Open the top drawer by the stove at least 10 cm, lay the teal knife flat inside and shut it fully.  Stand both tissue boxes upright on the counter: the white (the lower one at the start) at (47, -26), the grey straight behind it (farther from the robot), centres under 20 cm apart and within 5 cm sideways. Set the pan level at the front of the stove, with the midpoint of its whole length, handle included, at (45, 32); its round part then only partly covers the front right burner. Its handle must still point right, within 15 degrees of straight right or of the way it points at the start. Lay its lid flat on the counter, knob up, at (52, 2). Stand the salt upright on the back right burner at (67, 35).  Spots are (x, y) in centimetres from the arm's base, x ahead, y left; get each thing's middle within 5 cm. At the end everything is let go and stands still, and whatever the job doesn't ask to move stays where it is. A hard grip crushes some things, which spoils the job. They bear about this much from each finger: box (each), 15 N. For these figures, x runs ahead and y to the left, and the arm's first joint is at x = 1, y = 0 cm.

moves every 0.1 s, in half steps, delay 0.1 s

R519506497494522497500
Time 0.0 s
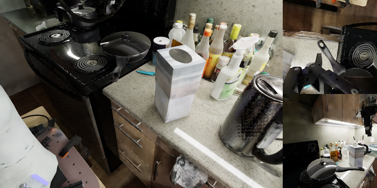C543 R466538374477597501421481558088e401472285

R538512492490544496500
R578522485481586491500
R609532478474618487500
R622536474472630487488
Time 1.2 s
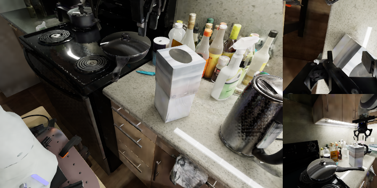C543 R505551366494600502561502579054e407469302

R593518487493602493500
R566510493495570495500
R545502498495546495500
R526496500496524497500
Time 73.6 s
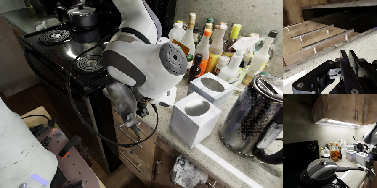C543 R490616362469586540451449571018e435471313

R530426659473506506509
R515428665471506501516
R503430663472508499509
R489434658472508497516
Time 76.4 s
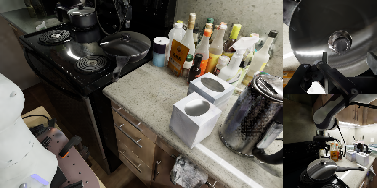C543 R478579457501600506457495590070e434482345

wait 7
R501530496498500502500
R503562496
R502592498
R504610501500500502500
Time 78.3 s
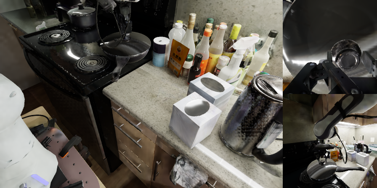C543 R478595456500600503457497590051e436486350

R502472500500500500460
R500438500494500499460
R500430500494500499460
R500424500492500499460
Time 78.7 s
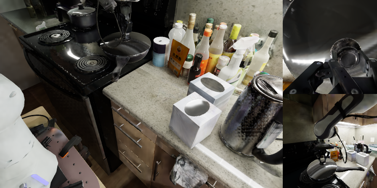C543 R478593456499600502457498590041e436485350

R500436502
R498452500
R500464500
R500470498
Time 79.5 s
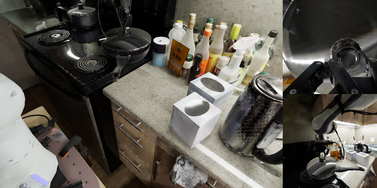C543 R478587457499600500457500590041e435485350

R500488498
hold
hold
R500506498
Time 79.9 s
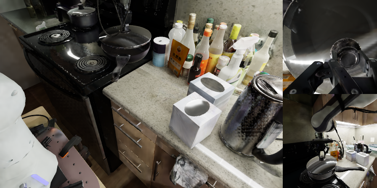C543 R478584457500600500457500590041e435484349

R500506500
R500506500
R500506500
R500506500
R500506500
R500504500
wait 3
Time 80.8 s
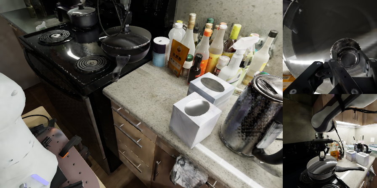C543 R478585456500600499457501590041e435484349

hold
R518496477
R535490451501500496490
R568486396499498494490
R594482350500498490490
R600478330500496490490
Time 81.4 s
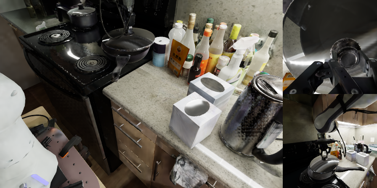C543 R487585448503600498459504591041e435482345

R592478327500496490490
R578478337502496490490
R569480347502494490490
R563480355502494490490
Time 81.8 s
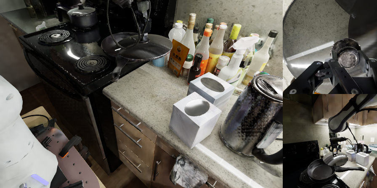C543 R502584426508600496460507591041e434477335

R565480359501494492490
R558484376501494492490
R551488393501494494490
R530506428503494494490
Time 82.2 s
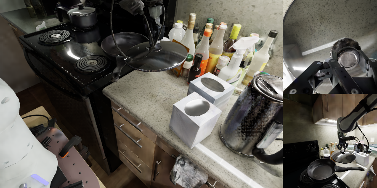C543 R513582406512599494460510591041e433473326

R513522458503494496490
R501544482505494497490
R497560493502494498490
R498570498502494498490
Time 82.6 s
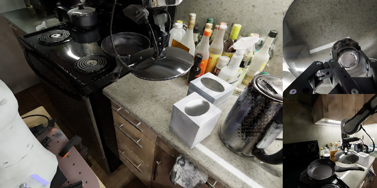C543 R516587399513599495460510591041e433472323

R504578501
R508578501
R508578501
R498564498
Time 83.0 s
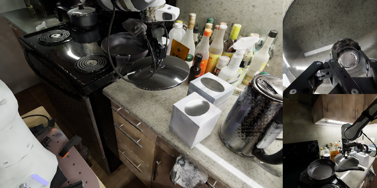C543 R515598399513599495459510591041e435474327

R487554492502498500490
R474542487504498503490
R462536485
R456534486505500505490
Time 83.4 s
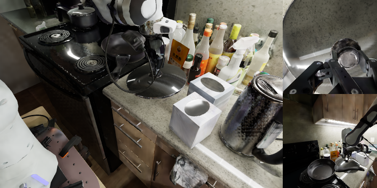C543 R513608397512599495458510590041e438476331

R451536490505500507490
R455538501508500512490
R461542512509502518490
R473542518509500518490
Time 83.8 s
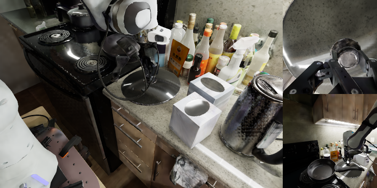C543 R507614395509600495458508590041e438476331

R483542517509498516490
R495536515508498512490
R502530513507498507490
R506520513506498503490
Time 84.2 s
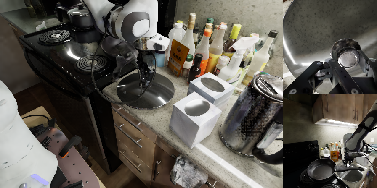C543 R503621395501600497458503591041e440478334

R506510513
R506502515
R506498515
R504498513506498503524
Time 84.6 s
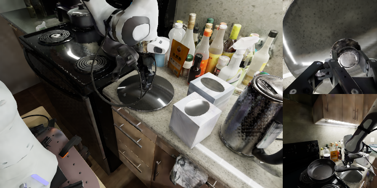C543 R503623395502600497458503591041e441479336

R504500513504500503524
R504500511504500503524
R501502504502500502517
R494508497500500502507
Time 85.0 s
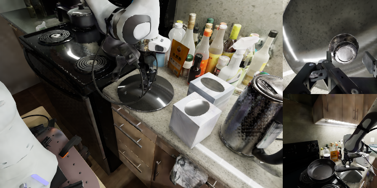C543 R505621398502600500458501591062e441479335

R493512495
R493512493
R493510493
R495508493
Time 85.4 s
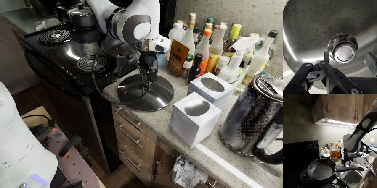C543 R504622398501600500458501591065e441479336

R497504495
R496502497
hold
hold
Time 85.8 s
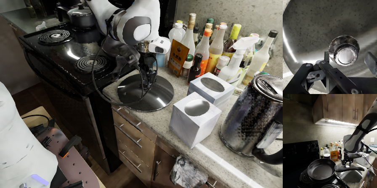C543 R504623397501600499458501591065e441479336

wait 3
R500470500
R500444500
R479418517504516501500
R457398529506534499500
R427384546510554500495
R405378557514566498495
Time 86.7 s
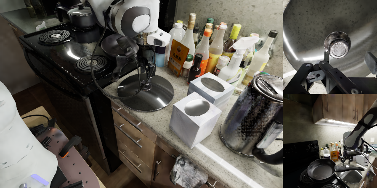C543 R502612402502600503469498595064e436476330

R398386554514566498488
R401396546514564498492
R408424537514560498487
R413448532514556498493
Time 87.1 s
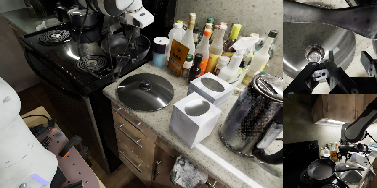C543 R489598412504599511497489599051e429471323

R402476538519562497490
R390496550525570494495
R381508555529572495500
R379512555533570497500
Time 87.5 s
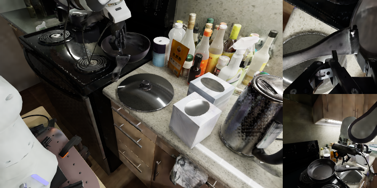C543 R472594421510597521532477592040e423470318

R404508542529556499500
R428502530522544500500
R463496516514528498500
R486492508509518497500
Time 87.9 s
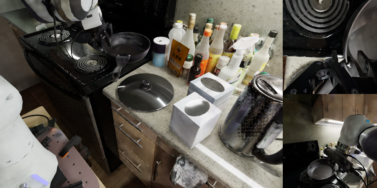C543 R458596427516594529551467580040e420470319

R502492502505510497500
R506492499502506498500
R504492499
R502492498
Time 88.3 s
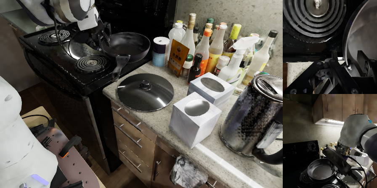C543 R457596428517594530554466577040e420470319

R500492500
R500494500
R500494498
hold
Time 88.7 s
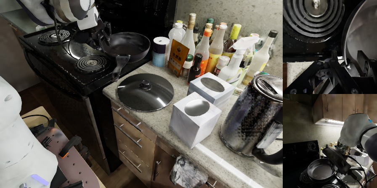C543 R457595428518594530555465576040e420470319

hold
hold
hold
hold
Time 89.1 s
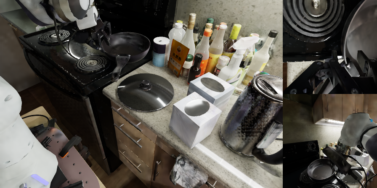C543 R457595428518594530555465576040e420470319

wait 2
R505524509
R508544515
R512574526
R514598537502500502500
R513596541
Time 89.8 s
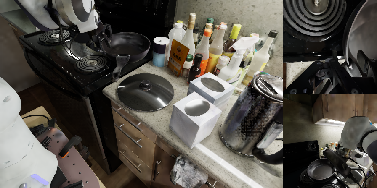C543 R458601428520593530554464576040e423471323

R515584543
R516556539
R514534535
R509518528
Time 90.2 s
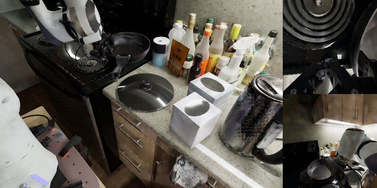C543 R459610430519593530555465576040e428474330

R506510523
R505510521502498500460
R505512519502498500460
R503512517502500500463
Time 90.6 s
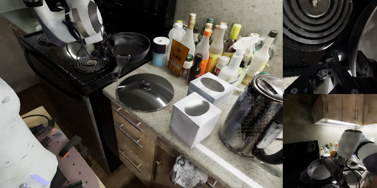C543 R460610432519593531555464576026e429474332

R502512513500500502474
R499510506500500502484
R496512501498500502494
R498492502498500502495
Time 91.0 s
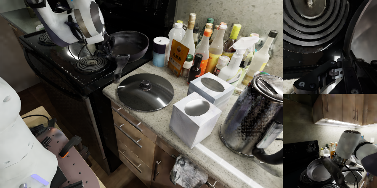C543 R461611433519593532555463575006e430475333

R498476502498500502495
R498460502
R498444500
R498444498
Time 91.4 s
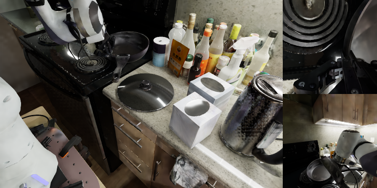C543 R460610433517594531556465575006e429475333

R502446498
R506448499503498494495
R510452500505498495495
R510454500505498495495
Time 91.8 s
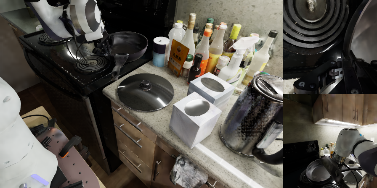C543 R459609433516594529556467576006e428474332

R508458499505498495495
R505466497
R501478496
R499492496
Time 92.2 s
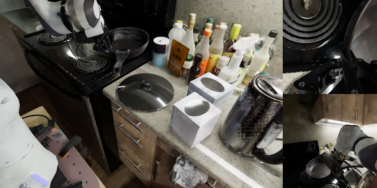C543 R461604434518593531555464576006e427473329

R498500500
R500506502
R499506504
R501504506
